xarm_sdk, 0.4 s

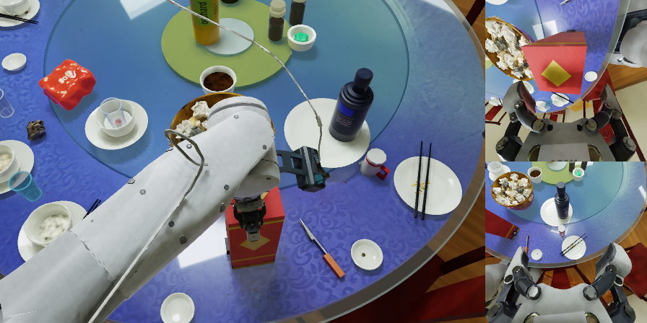R 455 -436 383, 75 31 -58, 39 -92 1, 126. L 418 15 291, 16 -8 -98, -99 3 -16, 126. Camera 137 77 900, 51 -9 -85, -18 -98 0
right.set_servo_cartesian([455.4, -435.9, 383.3, 179.3, -54.4, 23.4])
right.set_gripper_position(850)
left.set_servo_cartesian([417.9, 14.9, 291.2, -170.5, -4.5, -92.2])
left.set_gripper_position(850)

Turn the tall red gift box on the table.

left.set_servo_cartesian([438.1, 4.8, 269.0, -179.0, -0.2, -91.6])
